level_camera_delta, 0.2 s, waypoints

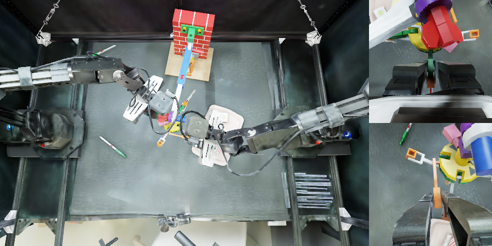R 15 662 114, -70 69 17, 23 0 97, 8. L -74 682 191, 38 87 -29, -53 -5 -85, 7. Camera 877, 1 97 23, 100 -1 0

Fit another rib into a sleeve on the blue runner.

R500498498500500500492 L498502498500500500514
